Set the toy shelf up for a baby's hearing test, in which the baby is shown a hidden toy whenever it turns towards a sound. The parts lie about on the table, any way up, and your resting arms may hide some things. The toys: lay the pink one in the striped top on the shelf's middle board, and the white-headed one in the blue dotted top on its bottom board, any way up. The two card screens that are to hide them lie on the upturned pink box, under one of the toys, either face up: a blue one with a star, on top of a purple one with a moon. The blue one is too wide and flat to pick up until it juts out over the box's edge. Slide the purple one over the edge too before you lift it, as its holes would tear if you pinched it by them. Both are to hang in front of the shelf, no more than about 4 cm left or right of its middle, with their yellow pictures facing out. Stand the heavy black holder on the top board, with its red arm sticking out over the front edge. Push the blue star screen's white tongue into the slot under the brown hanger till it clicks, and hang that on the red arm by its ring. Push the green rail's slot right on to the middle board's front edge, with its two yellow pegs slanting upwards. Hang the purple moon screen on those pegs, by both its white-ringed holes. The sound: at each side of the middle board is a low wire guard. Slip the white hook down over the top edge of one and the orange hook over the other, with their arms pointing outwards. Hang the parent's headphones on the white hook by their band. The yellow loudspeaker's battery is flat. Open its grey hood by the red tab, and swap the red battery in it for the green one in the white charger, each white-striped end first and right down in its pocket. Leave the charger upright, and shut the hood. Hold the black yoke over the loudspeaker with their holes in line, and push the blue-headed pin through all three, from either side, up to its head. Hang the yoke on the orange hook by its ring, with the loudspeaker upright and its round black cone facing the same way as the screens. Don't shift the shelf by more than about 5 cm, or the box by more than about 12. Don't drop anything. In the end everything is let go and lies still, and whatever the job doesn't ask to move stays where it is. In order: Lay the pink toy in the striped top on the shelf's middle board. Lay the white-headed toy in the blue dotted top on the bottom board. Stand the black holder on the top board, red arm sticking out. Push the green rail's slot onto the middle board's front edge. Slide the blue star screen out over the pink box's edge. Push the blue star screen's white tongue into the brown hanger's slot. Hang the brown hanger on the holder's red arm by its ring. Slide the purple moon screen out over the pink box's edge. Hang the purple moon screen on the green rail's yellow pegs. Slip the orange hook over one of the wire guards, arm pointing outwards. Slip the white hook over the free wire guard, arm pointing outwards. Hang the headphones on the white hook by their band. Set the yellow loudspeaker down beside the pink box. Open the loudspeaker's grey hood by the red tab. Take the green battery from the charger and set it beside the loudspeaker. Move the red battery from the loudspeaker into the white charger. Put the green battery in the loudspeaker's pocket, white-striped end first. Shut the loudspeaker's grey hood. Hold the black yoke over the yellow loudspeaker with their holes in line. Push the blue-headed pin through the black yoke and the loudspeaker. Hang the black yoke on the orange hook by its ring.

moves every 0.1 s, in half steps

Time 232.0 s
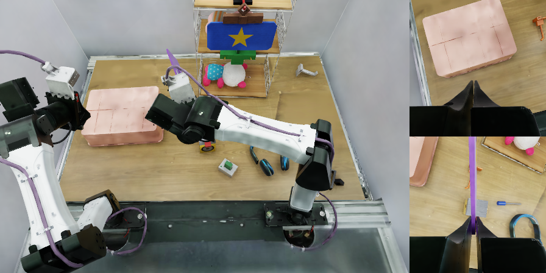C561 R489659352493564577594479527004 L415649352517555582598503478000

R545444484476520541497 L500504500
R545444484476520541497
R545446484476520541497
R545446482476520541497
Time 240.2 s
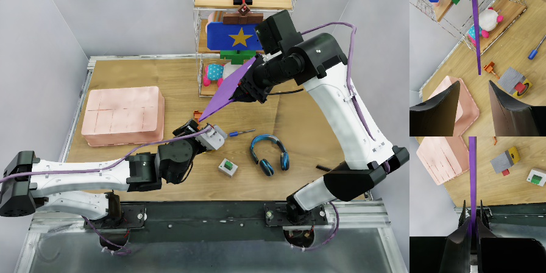C561 R517635354456581539571558459004 L495657346541513590568561460040

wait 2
L506508510498500498500
L511512523498500496500
L515516531496498494500
L516516537496500492500
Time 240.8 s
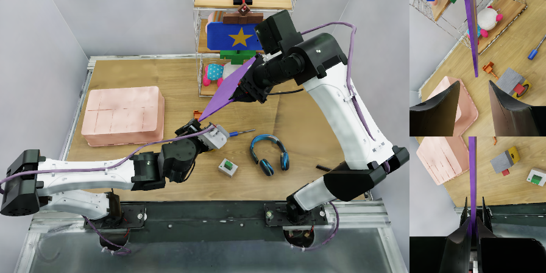C561 R517635354456581539571558459004 L496660348540513590568562460040

L516512537496500492500
L516508533498502490500
L515502523498502490500
L513500521498504492500
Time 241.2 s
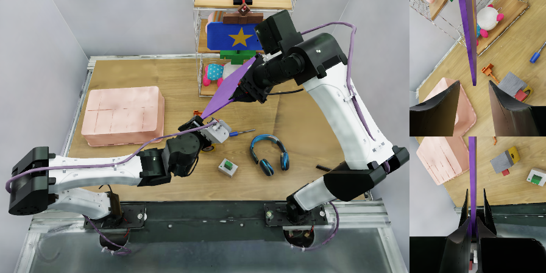C561 R517635354456581539571558459004 L498662352540514591569560461040

L511500521498504492500
L509502522498502494500
L509504524
L509504522
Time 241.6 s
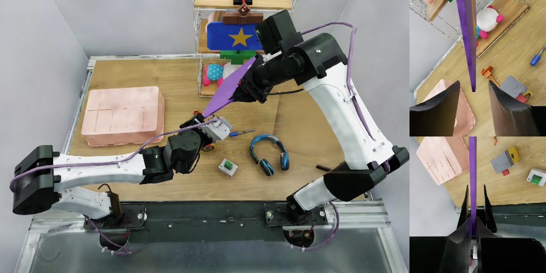C561 R517635354456581539571558459004 L499663354540514591570560460040

L509502522
L507500518500504494500
L507498514500504496500
L506496510
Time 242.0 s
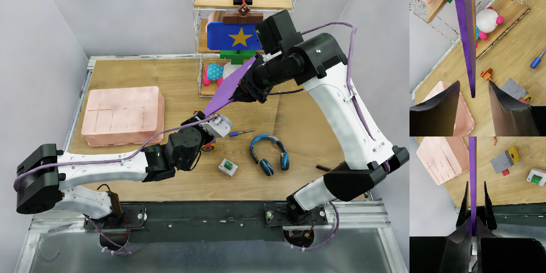C561 R517635354456581539571558459004 L500663356540514591570559460040

L504498508
L502498508
L502498508
L500498506
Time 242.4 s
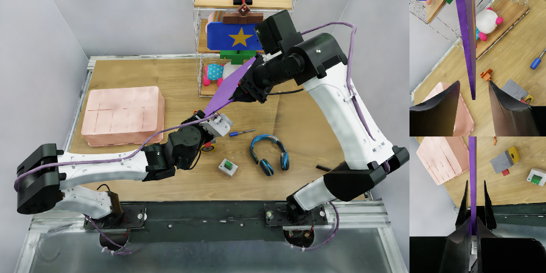C561 R517635354456581539571558459004 L500663357541513590570558460040

hold
hold
hold
L500500500500500498460
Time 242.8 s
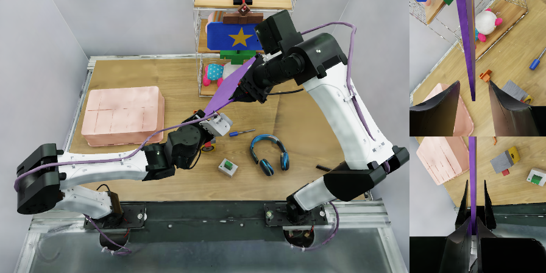C561 R517635354456581539571558459004 L500663357542513590570558459034

L498500500500498500460
L498500500500498500473
hold
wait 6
R500500500502500500530
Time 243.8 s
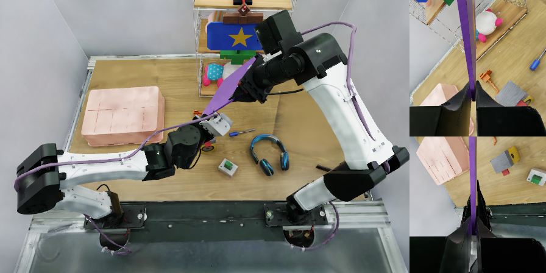C561 R517635354456581539571558459005 L500663357542513590570558459004

R500500500502500500530
R500500500502500500526
hold
hold
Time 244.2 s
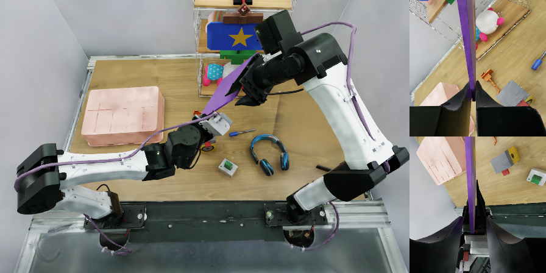C561 R517635354456581539571558459033 L500663357540513591571558460004

hold
hold
hold
hold
R500504500
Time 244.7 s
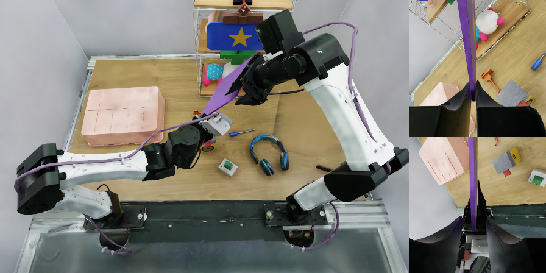C561 R517634354455580540570559460033 L500663358540513591571558460004

R500506500
R500506500
R500506500
R500504500
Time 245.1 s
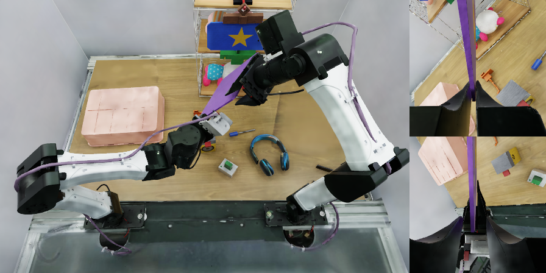C561 R517635354456581539570558459033 L500663357540513591571558460004

hold
hold
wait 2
R512482505508506496500
R526466509516512493500
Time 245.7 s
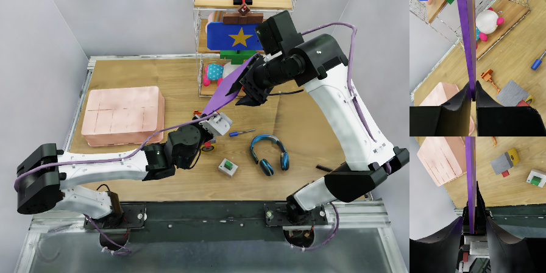C561 R518635355457581540571558459033 L500663357540513591571558460004

R539452514525518489500
R547440514529522487500
R561434513531526481500
R571434513531530477500
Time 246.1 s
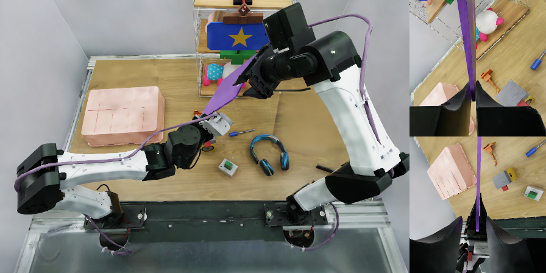C561 R523627358466576556570560461033 L500663357541513590571558460004

R559470525533522472500 L483504511494510490497
R542510534534516464500 L467508520489520479497
R520548541534506458500 L458516532483528473497
R501558554538500456500 L454530534481532471497
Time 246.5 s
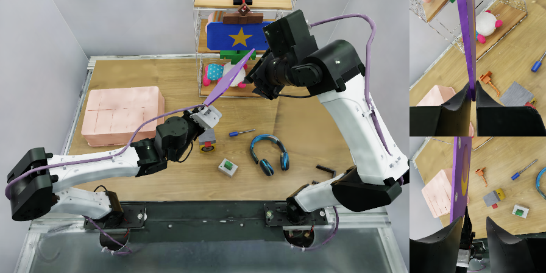C561 R529628360480572566575554463033 L496663361545513588573552455004

R493556566544498458500 L475538527479538473497
R489548572548496460500 L489548519477544473497
R487542571550496460500 L497544518477546473497
R487534571552496462500 L501532516479546469497
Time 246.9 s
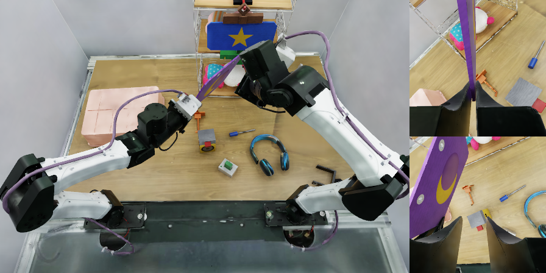C561 R526644367492564577588540476033 L489668370559518579571535439004

R486532573552496462500 L507520516483544469497
R486530573552496462500 L509518514483544469497
R486528575552496460500 L510520510485542471497
R484526577550494460500 L508514508487542471497
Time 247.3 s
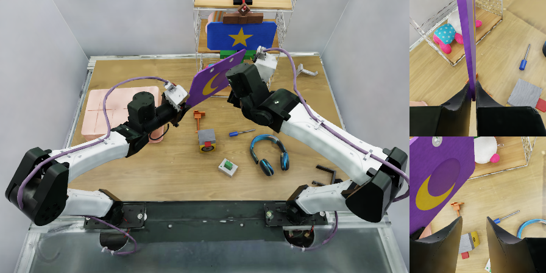C561 R525656374500549587596525486033 L487673375572518567565518426004

R487506561539498472500 L510502498493532478497
R491502566540498470500 L512498499495532480497
R493502570540498468500 L510492502495532480497
R496506578542496462500 L505494514495532478497
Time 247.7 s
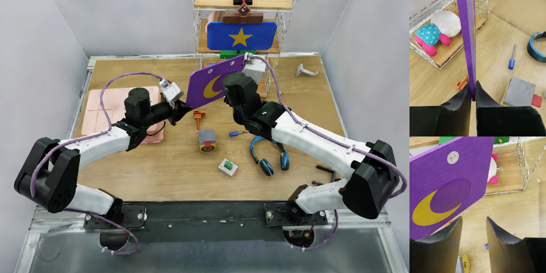C561 R523660382502533594599513493033 L488676377581516556556506417004

R498504586544496460500 L503496522493530478497
R499486568535496472500 L507492518495532478497
R504474546527500483500 L511488515495534478497
R503466524518500493500 L509486514495534480497
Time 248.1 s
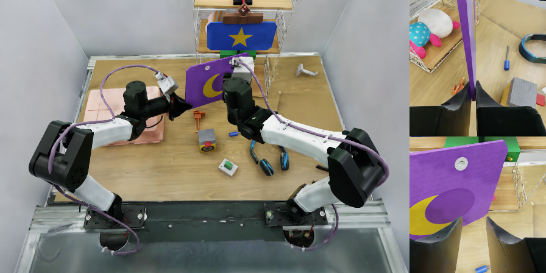C561 R522662390503520598600500497033 L488679381588513545547493412004

R501476514512500497500 L507488514495534480497
R504490510506502496500 L507492514493534482497
R506498508 L507496512493534484497
R506504506 L510500510491534486497
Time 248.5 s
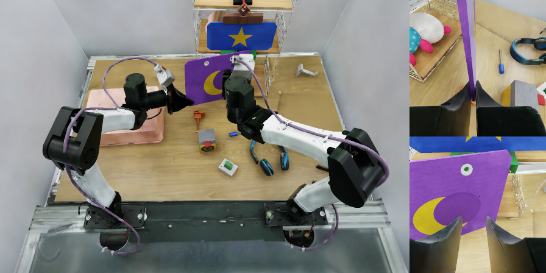C561 R522658391503515599600500497033 L489680386594508533534484407004

R506508504 L512502507489536485497
R502510502 L514504505487538487497
R500510500 L514508503487540487497
R500508500 L516508501485540489497
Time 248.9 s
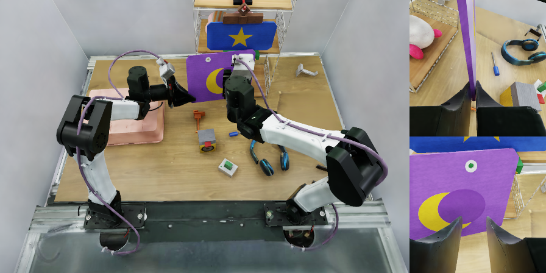C561 R523659391504516599600499496033 L491681391598504519520475405004

R500504500 L518510497485542489497
L528512495484540491497
L534514494484538493497
L530514491488530497497
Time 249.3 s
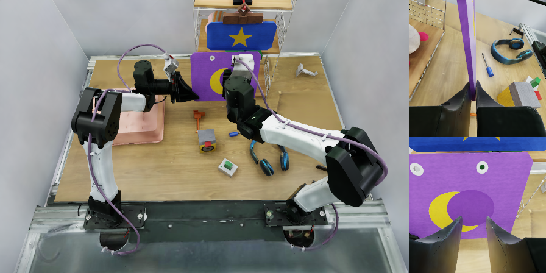C561 R523659391504516599600499496033 L495683393600500503503468405004

L530510491490520500497
L529506489494512500497
L527508489494506500497
L524512491494504502497
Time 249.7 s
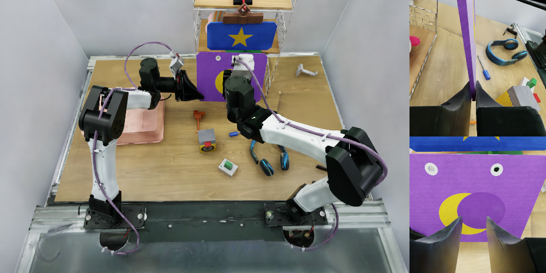C561 R523659391504516599600499496033 L499683393600499497497466406004

L522514495
L520510499
L520510501
L518514501
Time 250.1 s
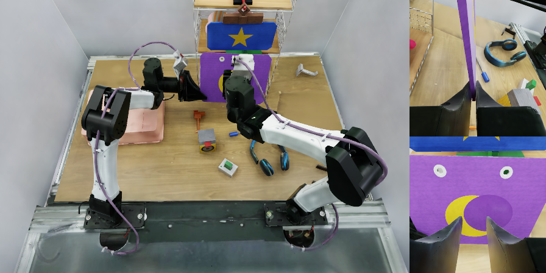C561 R523659391504516599600499496033 L502683393600499495495466406004

L512516501
L508514500
L504512500
L502512500
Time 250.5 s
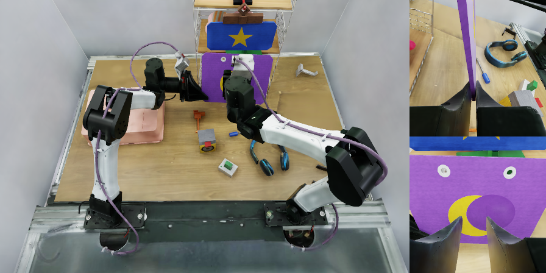C561 R523659391504516599600499496033 L503683393600499495495466406004

L502512500
L502512500
L502512500
L502510498
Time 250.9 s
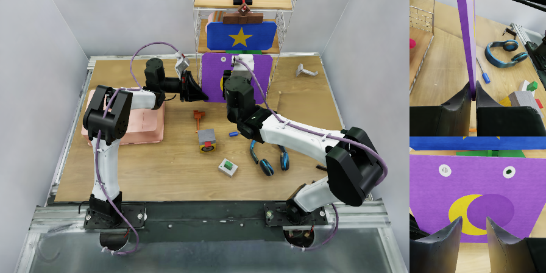C561 R523660391504516599600498496033 L503684393600499496496465407004

L502508498
L500506498
L500504498
hold
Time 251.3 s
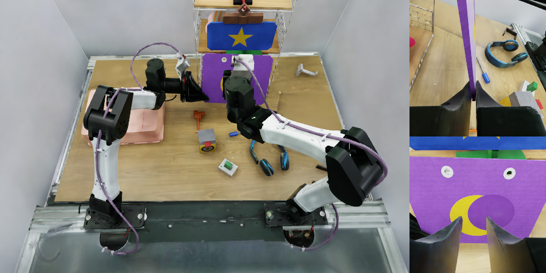C561 R523660391504516599600498496033 L503685393600500496496464407004

hold
hold
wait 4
L504504500
L510506500498500498497
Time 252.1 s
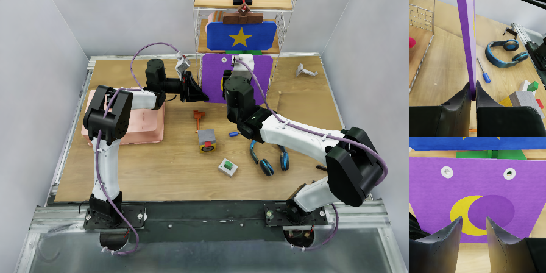C561 R523660391504516599600499496033 L504685393600500496496464407004

L512506503
L516504505
L516498507498500496497
L513492511
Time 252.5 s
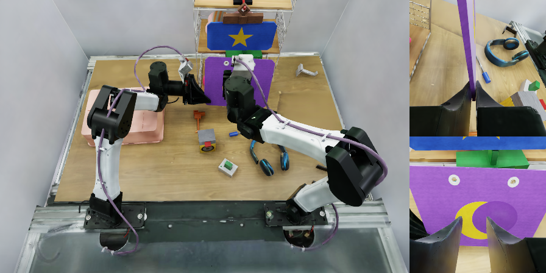C561 R523660391504516599600499496033 L506688392600499494494464407004

L509488512
L505484514
L501482514
L501482514
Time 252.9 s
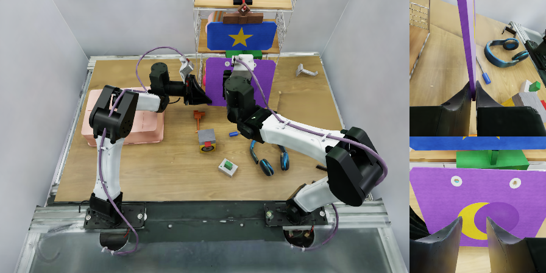C561 R523660391504516599600499496033 L506688392600499494494463407004

L501484512
L502490510
L500494506
L500498506
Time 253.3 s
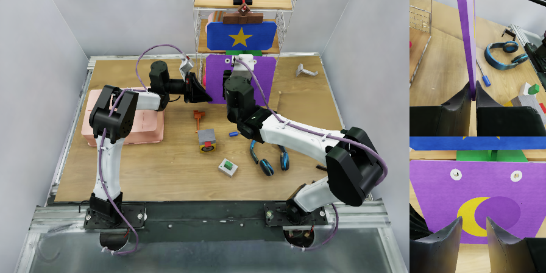C561 R523660391504516599600499496033 L507686393600498494494463407004

hold
hold
L504490496502496500497
L508482490502494498497
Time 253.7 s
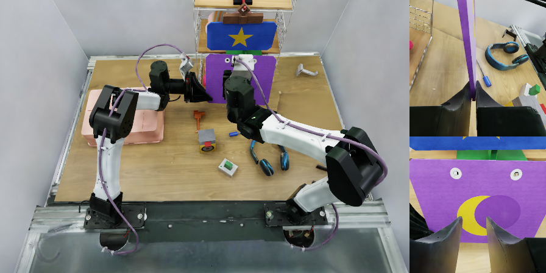C561 R523660391504516599600499496033 L507686393600498495494463407004

L511484489502492500497
L513488485500492500497
L513492481498492500497
L513490481498492500497
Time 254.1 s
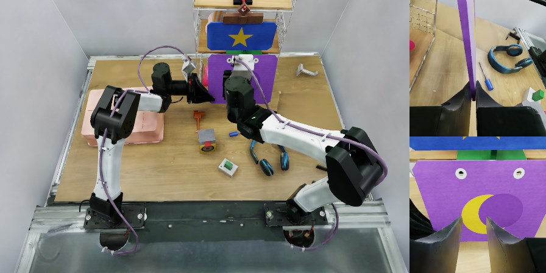C561 R523660391504516599600499496033 L509687393600498499498463407004

L511488483500490500497
L511488483498490502497
L505486486498492502497
L500486490500494500497
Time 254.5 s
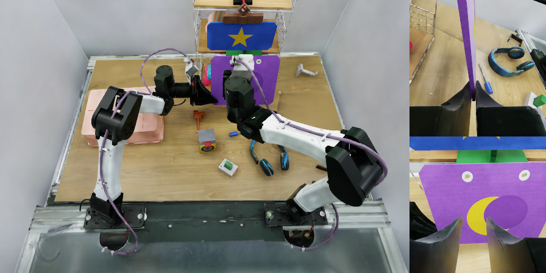C561 R523660391504516599600499496033 L512687392600498502501462407004

L494488492
L494488490
L494488490
L495488488
